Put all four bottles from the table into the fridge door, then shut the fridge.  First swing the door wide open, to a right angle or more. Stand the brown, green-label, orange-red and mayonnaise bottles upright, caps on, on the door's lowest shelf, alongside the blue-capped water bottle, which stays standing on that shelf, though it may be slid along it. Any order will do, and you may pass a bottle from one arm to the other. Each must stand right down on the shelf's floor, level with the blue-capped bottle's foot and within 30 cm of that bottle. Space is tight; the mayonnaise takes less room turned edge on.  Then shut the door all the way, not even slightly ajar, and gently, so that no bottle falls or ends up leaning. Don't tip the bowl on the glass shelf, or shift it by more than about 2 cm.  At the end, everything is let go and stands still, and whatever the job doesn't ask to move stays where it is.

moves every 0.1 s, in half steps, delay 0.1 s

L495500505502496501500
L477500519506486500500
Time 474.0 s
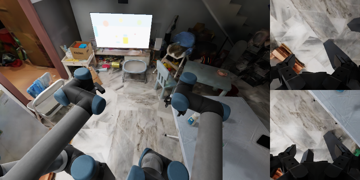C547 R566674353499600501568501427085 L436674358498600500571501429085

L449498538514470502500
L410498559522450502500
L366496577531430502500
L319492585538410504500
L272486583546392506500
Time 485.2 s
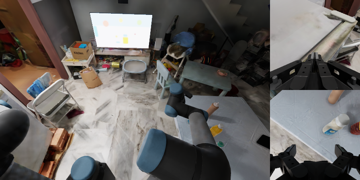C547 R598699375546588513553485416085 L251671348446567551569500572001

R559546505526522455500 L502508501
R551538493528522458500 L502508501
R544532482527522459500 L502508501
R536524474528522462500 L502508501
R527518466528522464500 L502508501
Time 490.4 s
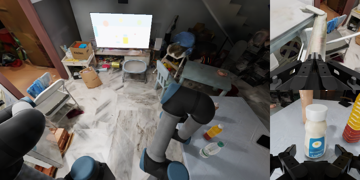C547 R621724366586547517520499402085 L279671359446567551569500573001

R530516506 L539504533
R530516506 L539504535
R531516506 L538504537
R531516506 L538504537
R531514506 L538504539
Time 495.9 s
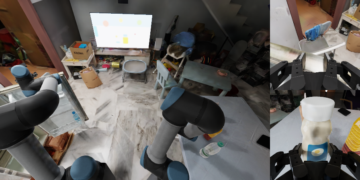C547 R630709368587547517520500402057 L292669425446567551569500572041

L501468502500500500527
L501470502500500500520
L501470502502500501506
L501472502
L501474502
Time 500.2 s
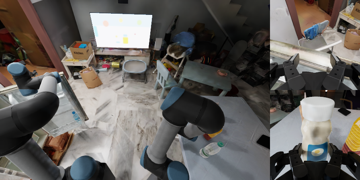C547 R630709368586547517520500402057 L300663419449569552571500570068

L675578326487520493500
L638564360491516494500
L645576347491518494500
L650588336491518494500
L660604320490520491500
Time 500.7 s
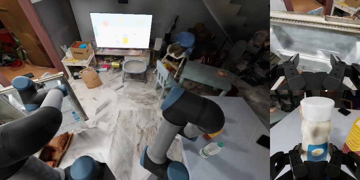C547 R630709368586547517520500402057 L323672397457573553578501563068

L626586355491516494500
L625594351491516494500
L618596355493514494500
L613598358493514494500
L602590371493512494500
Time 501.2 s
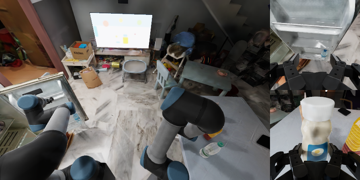C547 R630709368586547517520500402057 L343686374464577553583500556068

L579572401495510497500
L552550433497506497500
L531530460
L516516479
L507508489
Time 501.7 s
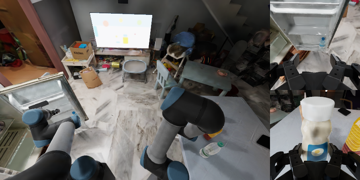C547 R630709368586547517520500402057 L354696360468579553585500552068

L503504495
hold
hold
hold
hold
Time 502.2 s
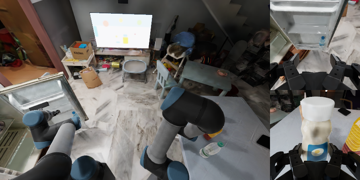C547 R630709368586547517520500402057 L354697359468579553585500552068

hold
R492504516500494500490
R463514556499478504490
R412530616496454507490
R342550680495424511490
R356544659496432509490
R286556697493408511490
R327544647496428507490
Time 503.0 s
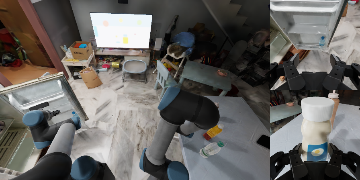C547 R617713385578550537543500410057 L354697359468579553585500552068

R243556677494402509490
R292544634497424505490
R192556654494396507490
R252544611497418505490
R308534578497438503490
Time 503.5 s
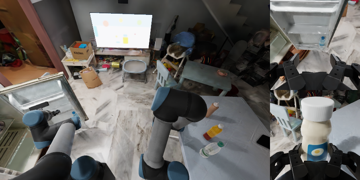C547 R583720409553554565578500437057 L354697359468579553585500552068

R219544578497412503490
R277534556499430502490
R152548552499396502490
R217538532501416502490
R281530518500436500490
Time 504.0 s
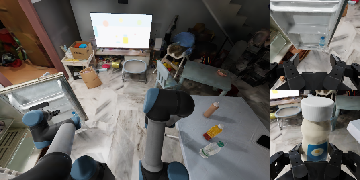C547 R551725420525555579595501469057 L354697359468579553585500552068

R201538489504412501490
R264530484502432501490
R160540447506400502490
R228532448506420502490
R295524455504440501490
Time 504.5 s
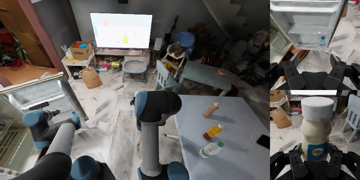C547 R505730421486554583599502515057 L354697359468579553585500552068

R245528415506424502490
R306522429506442502490
R240528385508420502490
R298522402508438502490
R273524373510428503490
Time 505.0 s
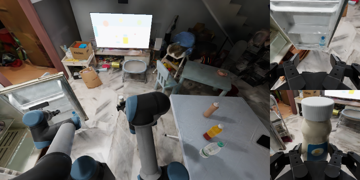C547 R470734411457551574587502550057 L354697359468579553585500552068

R285524364510428503490
R318520374508438502490
R368516404506454502490
R419512438504472501490
R456508464502484501490
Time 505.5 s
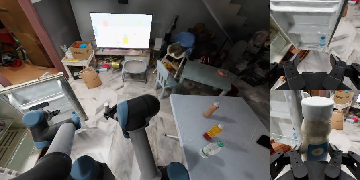C547 R442736395435548559568500574057 L354697359468579553585500552068

R478506482500492500490
R488506489
R494506492
R497506495
R499504498
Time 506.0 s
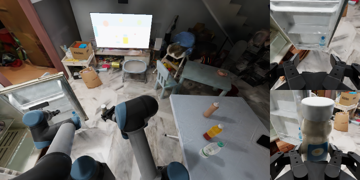C547 R437737390431547555563500578057 L354697359468579553585500552068

hold
hold
L507502506500506500500
L526510525502516499500
L555522551505534495500
L593536580508556492500
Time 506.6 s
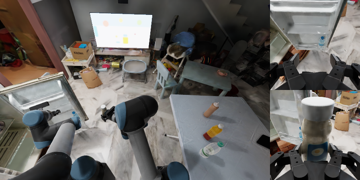C547 R437737390431547555562500578057 L355697360469579554587500550068

L634546605513578491500
L672552617517596490500
L707552620523612490500
L732546608530622489500
L750538589538626489500
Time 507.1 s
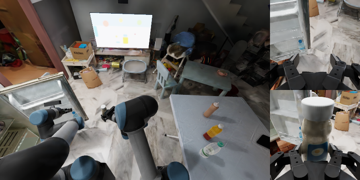C547 R437737390431547555562500578057 L375703375497575566599493512068

L695526559531598492500
L695518538535596493500
L690510516539592492500
L690504502541592492500
L681500489542588490500
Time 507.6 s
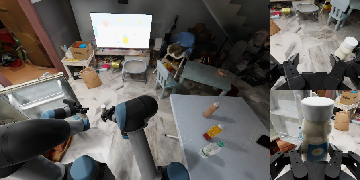C547 R437737390431547555562500578057 L406707384538562568590492457068

L654496480539576492500
L615496478531558492500
L575498482520538495500
L544498489511522497500
L524500494507512498500
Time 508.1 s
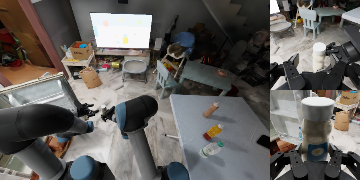C547 R437737390431547555562500578057 L427707382564548560569499427068

L513500497502506499500
L509502498
L504502499
L504502499
hold
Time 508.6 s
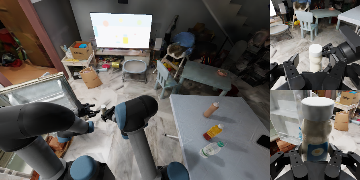C547 R437737390431547555562500578057 L429707382566547558566500425068

hold
hold
L505502505
L512506509
L517508515
L522510518
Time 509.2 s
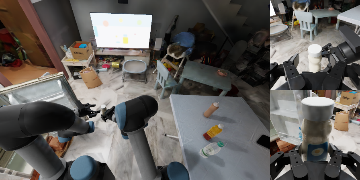C547 R437737390431547555562500578057 L430707382567547558566500425068

L524512521
L523512523
L523514523
L523514524
L523514524
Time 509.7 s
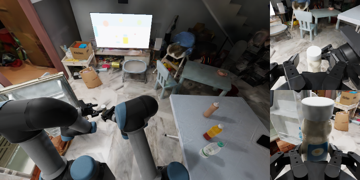C547 R437737390431547555562500578057 L434709385567547558566499425068

L523514524
L523514524
L523514524
L517510521
L515510521
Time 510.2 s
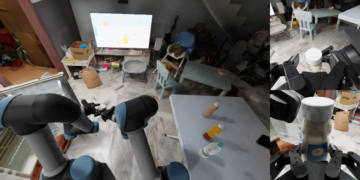C547 R437737390431547555562500578057 L437712388567547558566499425068

L515510521
L512508518
L509506513502500501460
L506504510502500501460
L502502507502500501460
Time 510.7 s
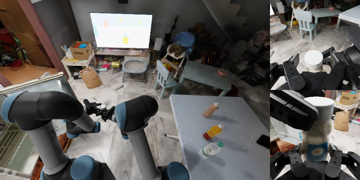C547 R437737390431547555562500578057 L440714390567547558566500424068

L500500506
L498498506500498500460
L499498504500498500460
R501500498500500500528 L499498504500498500461
R501500498500500500528 L499498504500498500461
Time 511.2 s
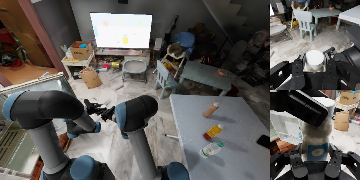C547 R437737390431547555563500578057 L440714390567547558566500425038

R501500498500500500528 L499498502500500500461
R499500498500500500528
R504494493500500500525 L492492506
R509488490500500500511 L487484509
R514480487 L484478512
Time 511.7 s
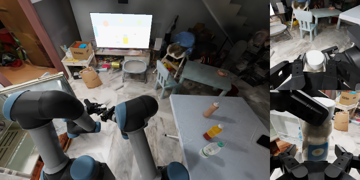C547 R437737390431547555563500578085 L440714391567547558566500425038

R517476484 L480472513
R519474484 L479470515
R521472485 L478468515
R516480488 L482474512
R512486493 L488480507
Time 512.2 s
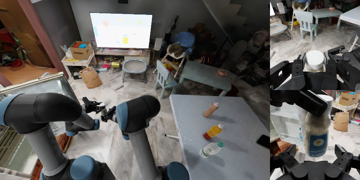C547 R439733388431547555563500578085 L438710393567547558566499425038

R507494496 L493488504
R504498499 L496492501
L496494501
L498496499
L498496499
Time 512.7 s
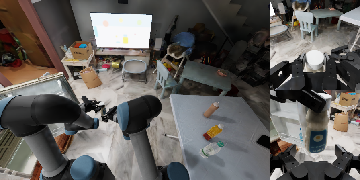C547 R440732387431547555563500578085 L436709394567547558566500425038

hold
hold
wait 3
L490504508500496500490
L460516527500490500490
L414534554500478500490
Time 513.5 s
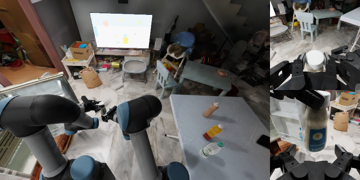C547 R441732387431547555563500578085 L436708394567547558566500425038

L353560582500464500490
L288588602498448499490
L315578584498456499490
L266604582498446499490
L321582555498460499490
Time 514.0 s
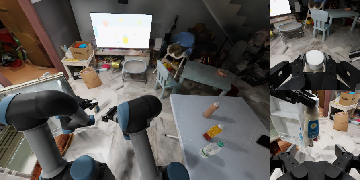C547 R441732387431547555563500578085 L415716405555547569578500438038

L265614546500448500490
L317592529500460500490
L254628515501446498490
L309602504501458498490
L249640480501446498490
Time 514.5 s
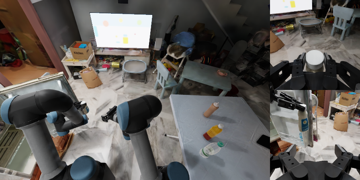C547 R441732387431547555563500578085 L384731412537547580591499458038

L305612478501458498490
L255650447501446498490
L312618451501458498490
L274652417501448498490
L328620429501462498490
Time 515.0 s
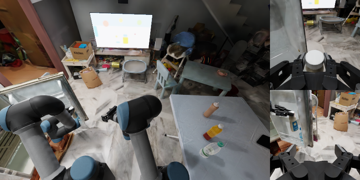C547 R441732387431547555563500578085 L351749408517546587598499482038

L302648397501454498490
L352614416501464498490
L337634388501458498490
L339642372501456498490
L349640366501456498490
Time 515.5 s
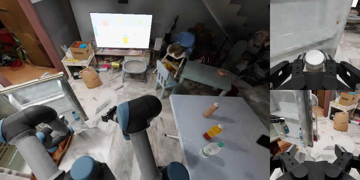C547 R441732387431547555563500578085 L324768395498545589600498503038

L379618384501464498490
L421584415501476498490
L456552447500486500490
L478530472500492500490
L491516485
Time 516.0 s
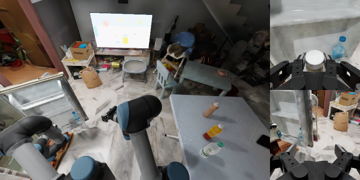C547 R441732387431547555563500578085 L307783380484545588598497520038

L496510493
L499508496
L501506498
L501504498
hold
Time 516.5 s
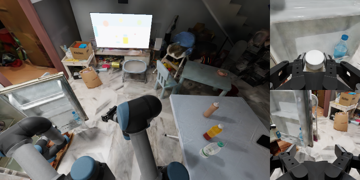C547 R440732387431547555563500578085 L306785379482545588598498521038

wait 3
L495500511
L490500522
L488500524
L486500531
L483502535
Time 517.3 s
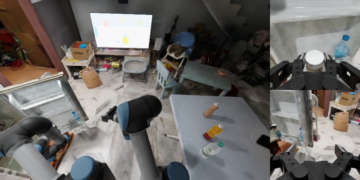C547 R440732387431547555563500578085 L305785380482545587598498521038

L486502531
L485502535
L484502537502500501490
L488502532
L485502535
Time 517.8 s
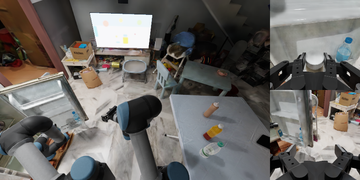C547 R440732387431547555563500578085 L303785384482545588598498521038

L484504537
L486504531
L485504535
L484502537
L487502534
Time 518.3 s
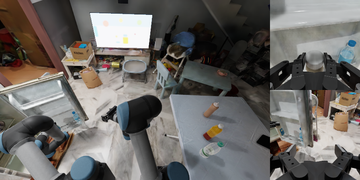C547 R440732387431547555563500578085 L300785389481544588598498522038

L485502535502500501490
L484502539
L485502533
L485502535
L484504537
